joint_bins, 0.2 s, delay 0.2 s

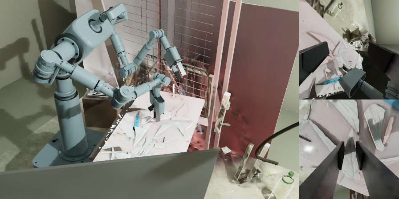R joints 14 102 13 -58 53 87 -155, 423 42 54, 1 1 -100, -66 75 0, 25. L joints 18 100 -79 -120 -11 104 -63, 509 258 267, 59 -39 -70, 44 -57 69, 88. Camera 922 -1475 1290, -28 78 -56, 94 34 0

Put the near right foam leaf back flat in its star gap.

127 128 128 129 128 127 127 62 128 128 128 128 128 128 128 255
